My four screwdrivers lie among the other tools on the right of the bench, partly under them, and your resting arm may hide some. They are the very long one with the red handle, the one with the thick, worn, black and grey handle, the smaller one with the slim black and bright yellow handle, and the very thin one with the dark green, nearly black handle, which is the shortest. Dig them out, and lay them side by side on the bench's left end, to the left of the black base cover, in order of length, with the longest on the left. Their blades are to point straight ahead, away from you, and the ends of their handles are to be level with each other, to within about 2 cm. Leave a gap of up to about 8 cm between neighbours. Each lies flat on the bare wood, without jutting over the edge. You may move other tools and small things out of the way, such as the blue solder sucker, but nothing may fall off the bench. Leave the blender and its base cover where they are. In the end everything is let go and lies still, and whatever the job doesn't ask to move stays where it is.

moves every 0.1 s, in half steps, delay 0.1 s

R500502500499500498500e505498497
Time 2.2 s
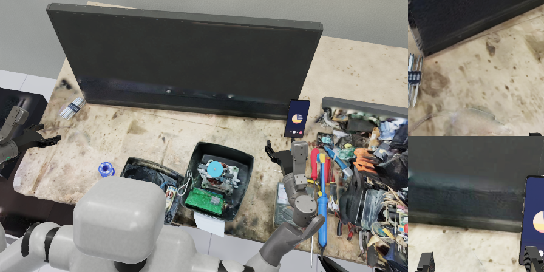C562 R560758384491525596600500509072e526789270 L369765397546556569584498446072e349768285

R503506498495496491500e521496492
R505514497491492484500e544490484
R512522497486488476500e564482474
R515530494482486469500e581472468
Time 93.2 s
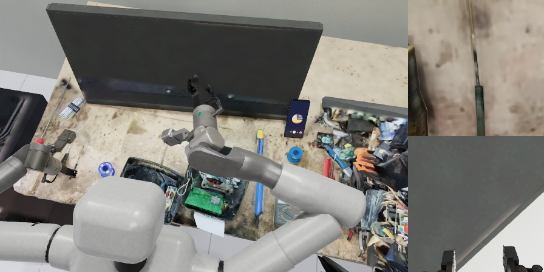C562 R496703401495534594428434520039e571693307 L376810375506598520597499477015e330721301

L498504497
L496504498
L496504498
L496504498
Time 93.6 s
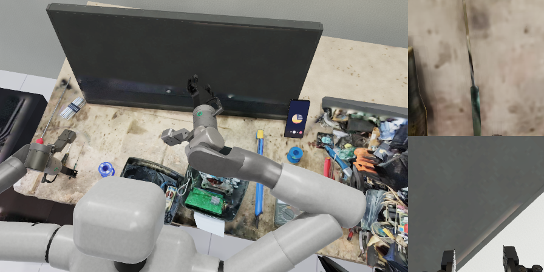C562 R496703401495534594428434520039e571693307 L376810376506598520597499476016e330721301

L496504498
L498486497
L498468497
L498442504504500500500
L500428507509500499500
L500414507515500498540
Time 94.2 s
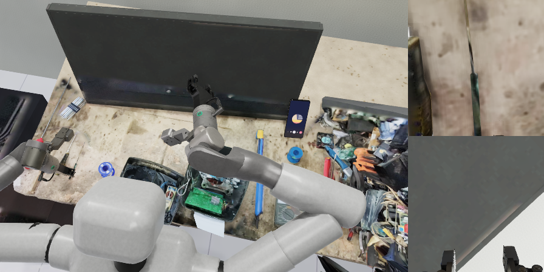C562 R496703401495534594428434520039e571693307 L375803374506598519597499477017e330722298

L500406507517500497540
L499440505513498499540e500490472
L499476505507500500525e501486490
L500500496500500500513
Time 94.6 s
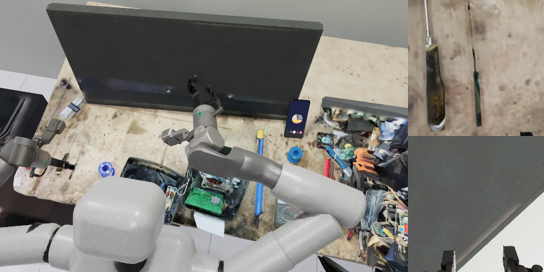C562 R496703401495534594428434520039e571693307 L376789376507596528597499477064e330722292

hold
hold
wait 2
R504504502e498500501
R516514511497502495500e502500499
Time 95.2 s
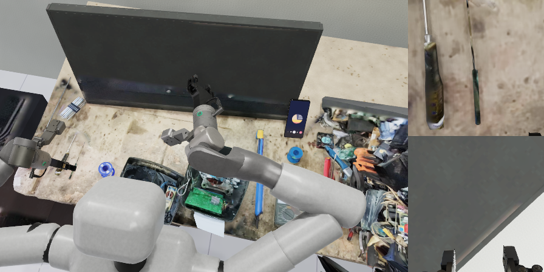C562 R496703401495534594428434520039e571693307 L376789375507596528597499477072e330721291

R535530521492504486500e502502496
R556544532490504478500e505504492
R576560539485506474500e507506489
R595576539480506470500e511506487
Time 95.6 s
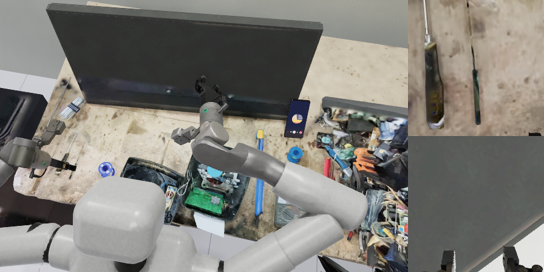C562 R505712407502541591420446526039e573693305 L376789375507596528597499477072e330721291

R612590536475506466500e511508484
R630606528470508464500e512510481
R645616517464506463500e512510481
R658626500460506463500e515510477
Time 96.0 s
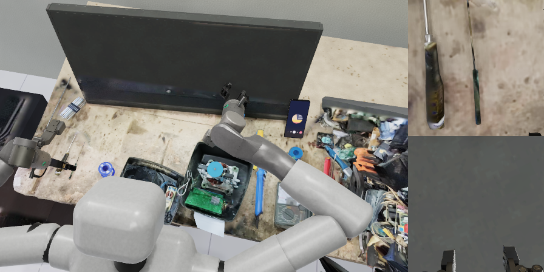C562 R526729412515554583411470535039e574695303 L375789375507596528597499477072e330721291

R667630481455506464500e515512477
R671632460452506466500e515512477
R671630439450506469500e512512477
R665624422447506473500e512512477
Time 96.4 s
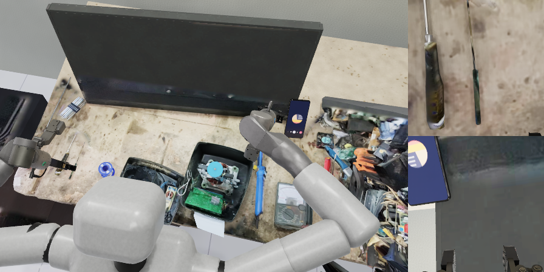C562 R559755406533572561409506541039e577697298 L375789375507596528597499477072e330721291

R657610408447506478500e510510478
R642598398450504483500e510510478
R626582396454504485500e508510479
R606564400460506487500e507508484
